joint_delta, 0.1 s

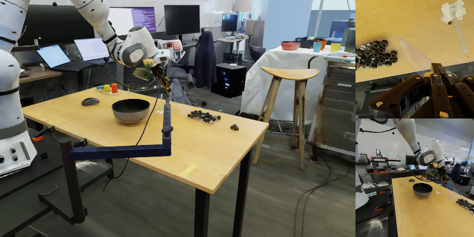R joints -5 25 -8 -119 9 174 -3, 683 -171 128, 46 -13 -88, 29 96 0, 0. Camera -316 -940 501, 75 53 -39, 58 -81 0

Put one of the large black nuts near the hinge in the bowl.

R511519467546510435554499
